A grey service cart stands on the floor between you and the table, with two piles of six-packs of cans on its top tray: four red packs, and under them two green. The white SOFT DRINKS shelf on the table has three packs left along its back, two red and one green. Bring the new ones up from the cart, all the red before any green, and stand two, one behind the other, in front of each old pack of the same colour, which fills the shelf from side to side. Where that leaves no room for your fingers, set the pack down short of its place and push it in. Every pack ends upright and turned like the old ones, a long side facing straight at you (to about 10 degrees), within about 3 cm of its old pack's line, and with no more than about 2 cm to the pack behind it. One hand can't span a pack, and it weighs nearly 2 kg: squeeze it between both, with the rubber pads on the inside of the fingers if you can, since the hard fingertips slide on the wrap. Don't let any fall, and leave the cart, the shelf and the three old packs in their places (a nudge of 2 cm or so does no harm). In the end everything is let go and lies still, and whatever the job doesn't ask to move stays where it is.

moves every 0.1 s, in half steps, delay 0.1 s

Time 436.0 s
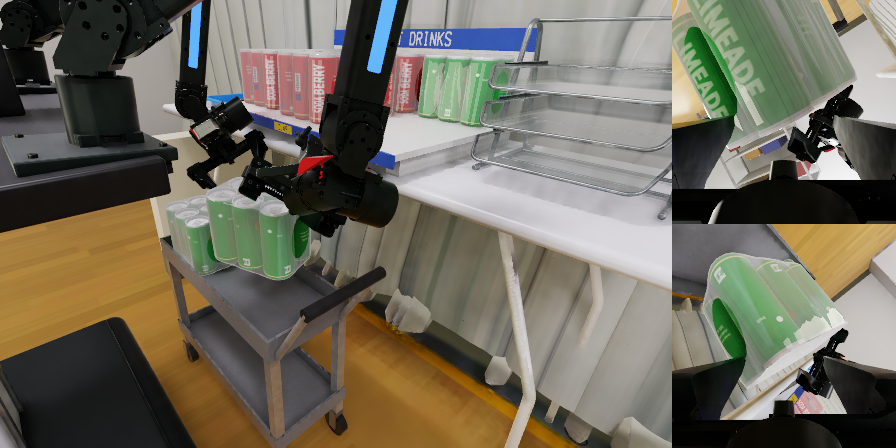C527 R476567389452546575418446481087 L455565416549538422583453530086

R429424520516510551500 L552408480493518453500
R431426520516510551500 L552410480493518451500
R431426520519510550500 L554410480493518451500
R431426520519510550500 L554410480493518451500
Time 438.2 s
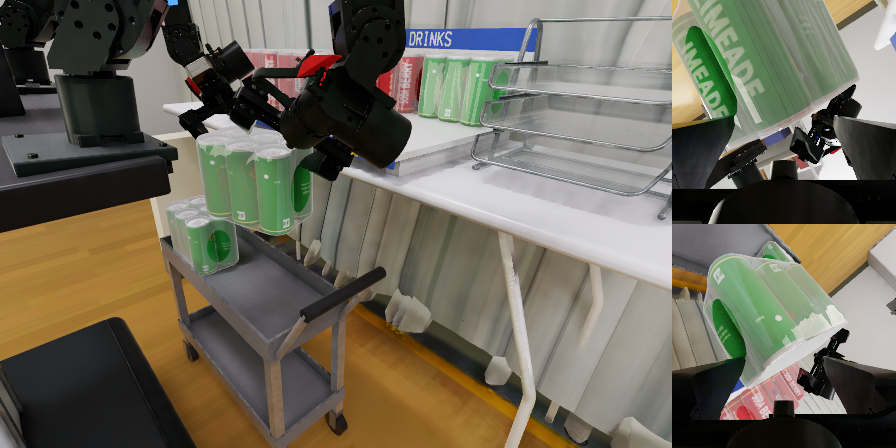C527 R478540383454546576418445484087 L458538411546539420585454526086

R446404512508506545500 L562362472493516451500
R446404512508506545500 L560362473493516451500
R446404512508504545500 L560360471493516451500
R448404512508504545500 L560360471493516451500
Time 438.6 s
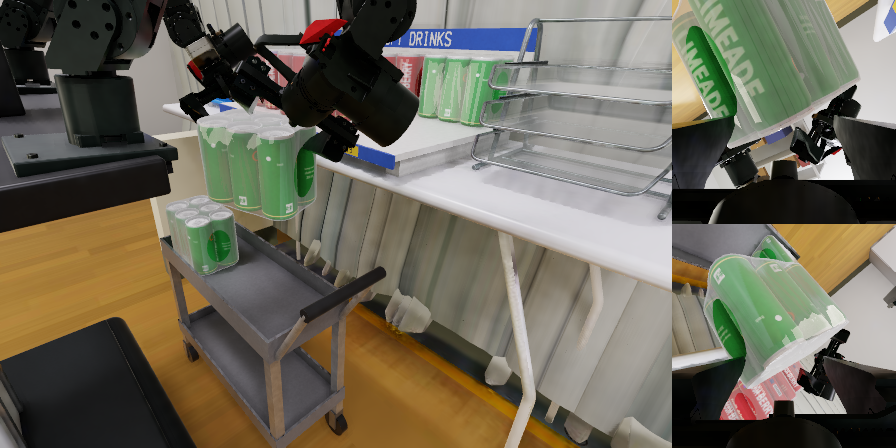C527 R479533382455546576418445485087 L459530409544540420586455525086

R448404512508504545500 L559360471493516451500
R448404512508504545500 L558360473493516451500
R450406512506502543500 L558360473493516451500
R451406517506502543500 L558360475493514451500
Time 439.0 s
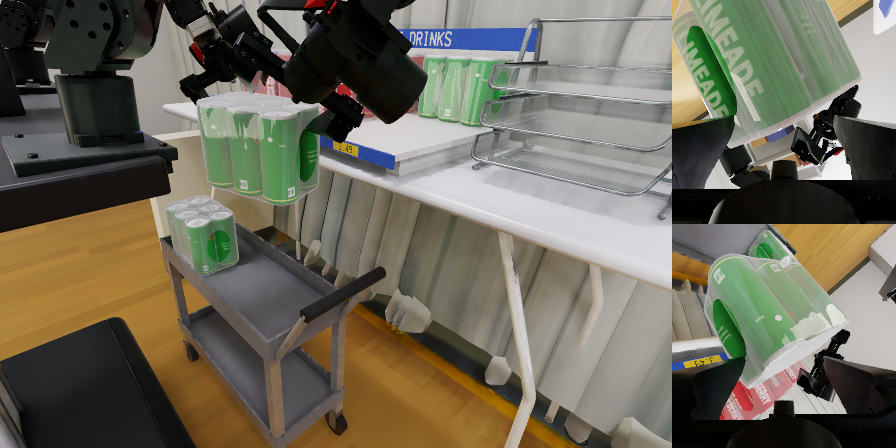C527 R481525380455546577418445485087 L461523408542541419587456523086

R454406520508502543500 L557360477493514451500
R456406522508502543500 L559360479491514451500
R457406523509502541500 L559362479491514451500
R460408527509502541500 L558364481491514451500
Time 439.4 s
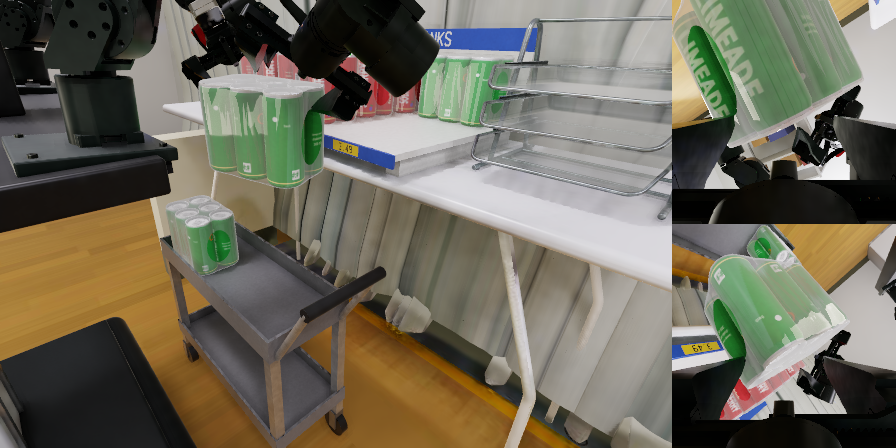C527 R483519381455546576418445485087 L463516408541542419587456522086

R461410532509502541500 L556364483491514453500
R462412536509500539500 L555368485491514453500
R464412539509502539500 L555370487491514453500
R465414541509502541500 L556372491491514451500
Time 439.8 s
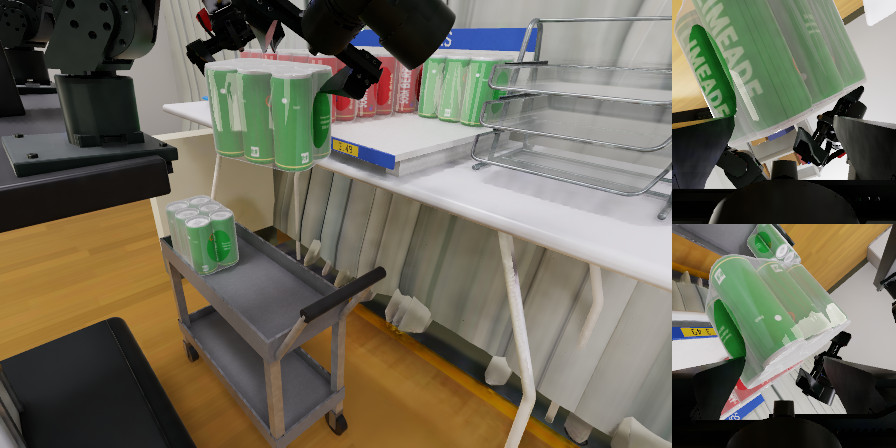C527 R486513382455547576417446484087 L466511408541542419588457522086

R466414545510504542500 L555372493491514451500
R466416547510504542500 L553374494489514450500
R467418550513504540500 L553376494489512452500
R469418552513504540500 L553378494489514452500
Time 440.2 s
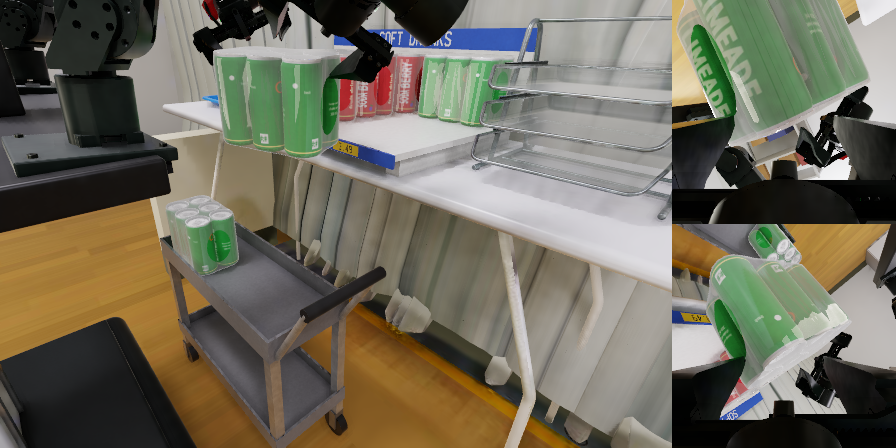C527 R489508385454548575417447482087 L468507411540543419588458521086

R470418555515506541500 L553380494489514452500
R470420556515506541500 L553384494488514450500
R469420558517506541500 L553386494487514452500
R469418560517506541500 L551386494487514452500
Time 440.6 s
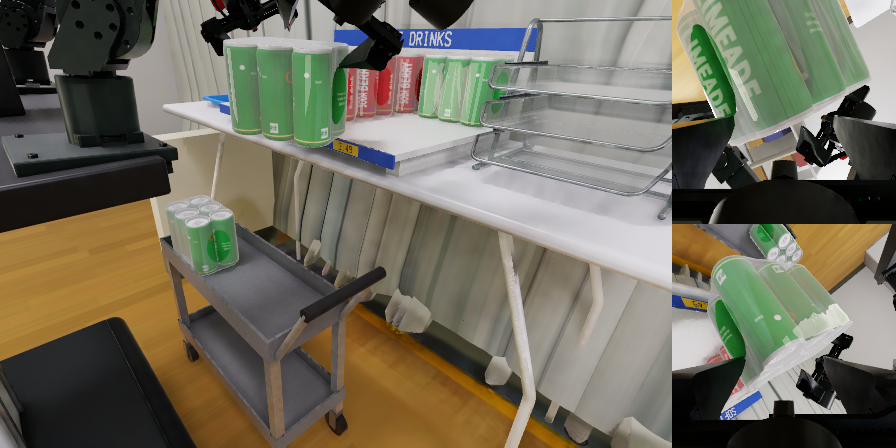C527 R493506389453548574417447481087 L471503414541544420588458522086

R469416560519506542500 L549386493487514452500
R468416562519506540500 L549386493485516451500
R468416564519506540500 L549388491485516451500
R467416566521504540500 L549388491485516451500
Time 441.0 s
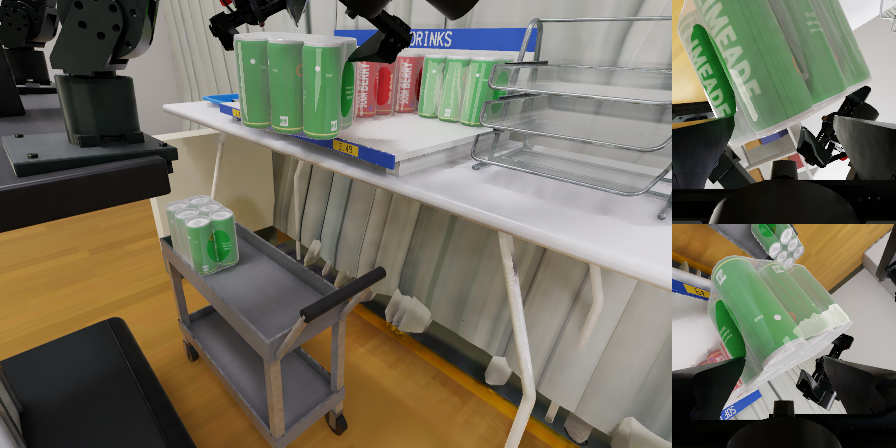C527 R496504393451549573417447480087 L474501418542544421588458523086

R465416566521504542500 L547388491485516451500
R464416565521506542500 L546390489485516453500
R463416567521506542500 L546390489485516451500
R463416569523504543500 L548392489485516451500
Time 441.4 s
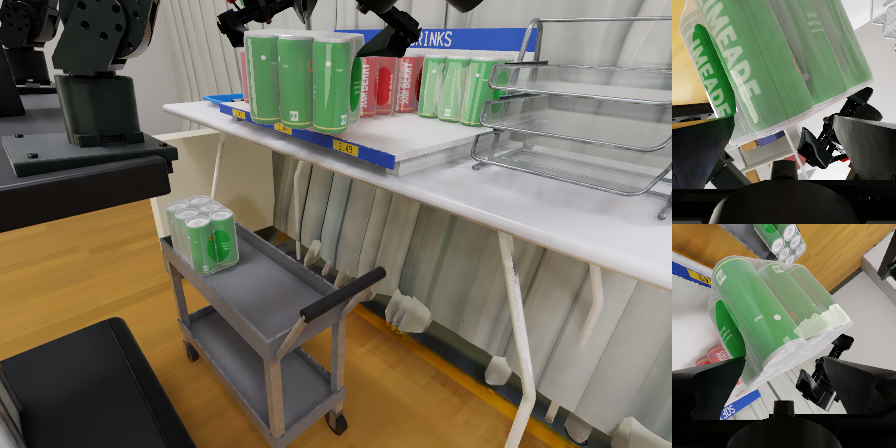C527 R500502398450549571418448478087 L477500421543545422588459525086

R463416569523504543500 L548392489485516451500
R461418569523504543500 L546394489485516451500
R458418570523504543500 L546394487485514451500
R458420570523504543500 L546396487487514452500
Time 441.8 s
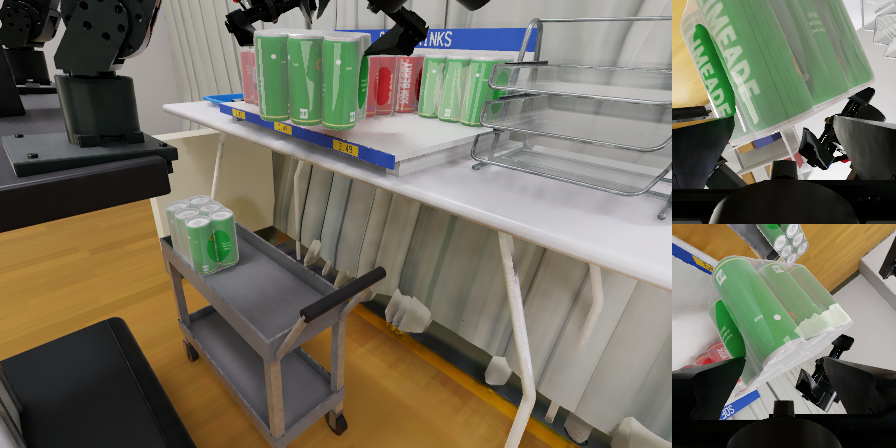C527 R503502402448549570418448476087 L480500425544545423587459526086

R458420570525504543500 L548398487487514452500
R456422570523504543500 L550400488487514452500
R454424569523502543500 L550402489487514452500
R452426571523502543500 L550404489489512450500
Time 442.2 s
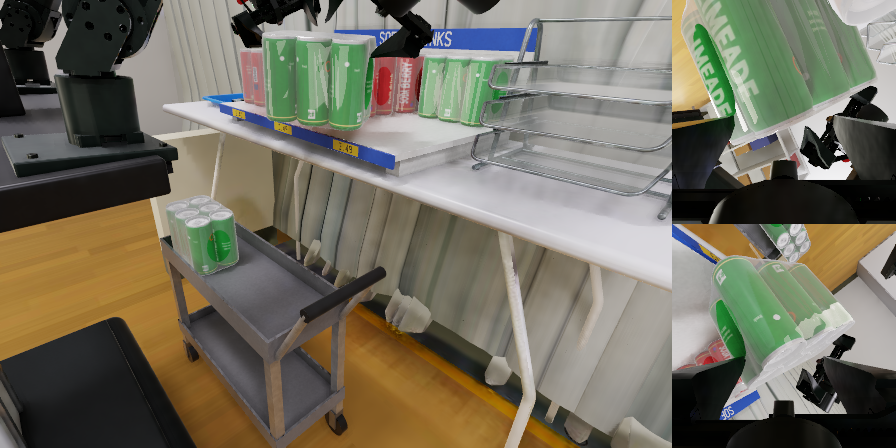C527 R506503406447549569419448474087 L482501427545545423587459528086

R450430570523502543500 L550408488489512450500
R449432568521502542500 L552410488489512450500
R449434568521502542500 L554410488491512451500
R447434565521500542500 L554410488494510449500
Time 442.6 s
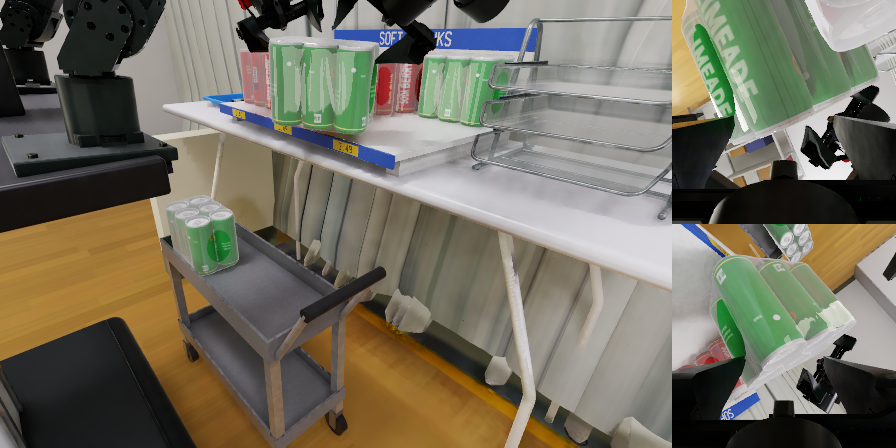C527 R508505410445549567419448472087 L484503430547546424587460530086

R445436565521500542500 L554412488494510449500
R443436558519500542500 L554414488494510449500
R442436554517500541500 L552418488495508452500
R444436546515502539500 L553418486497508452500
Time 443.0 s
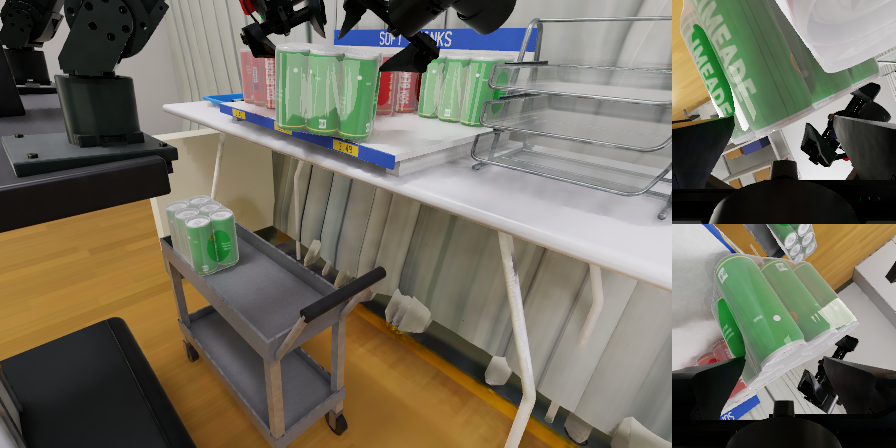C527 R510509413444549566420449470087 L485505431548546425586460531086

R445438538511502538500 L551422486499508454500
R449442531510502535500 L551426486499506454500
R452444527508500533500 L551430486500504457500
R460450519507500531500 L551436486501502461500
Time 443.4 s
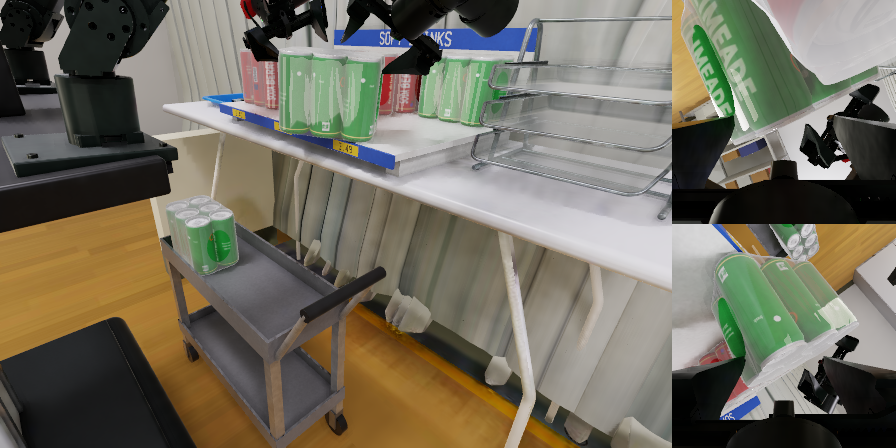C527 R511509413444550566419449469087 L486507432549546426586460533086

R466458514505502530500 L549442485503502464500
R461456515505502530500 L547438485501504463500
R464462514502502527500 L545438484498504465500
R466468512500500525500 L543442486498502467500
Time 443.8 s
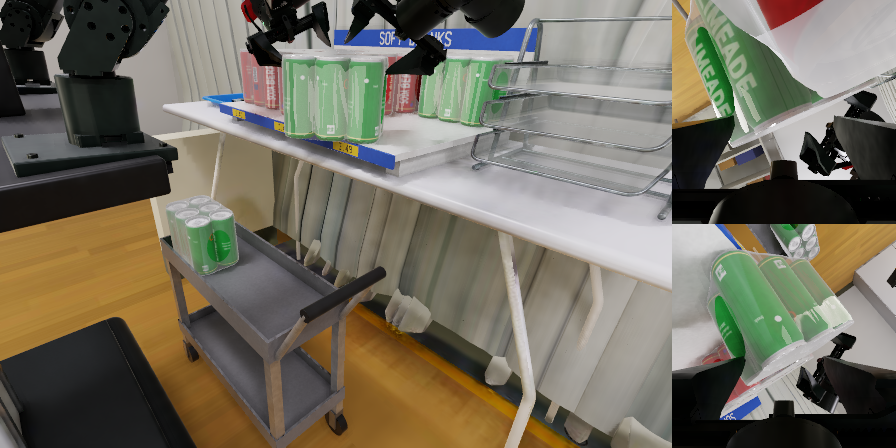C527 R513510412444551565419449469087 L488509432552547429584459534086

R469470509500500525500 L542446488499502469500
R469474507501500523500 L542448490501502469500
R472478506499500520500 L539452491503502472500
R474480504497500520500 L539456491502500474500
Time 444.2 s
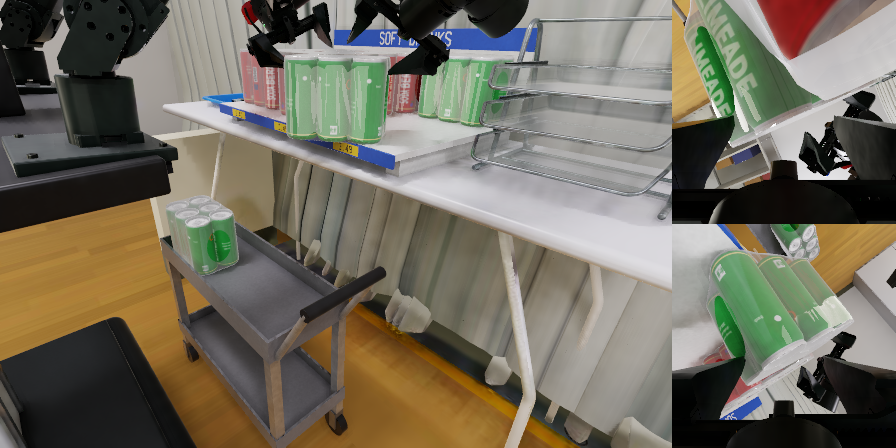C527 R514510411443551565419449469087 L489509431553546429584459536086

R475484502496500517500 L539460493502500474500
R475484502496500517500 L538462495502500474500
R473484502496500517500 L536460494504500474500
R472484504496498517500 L536460494504500474500
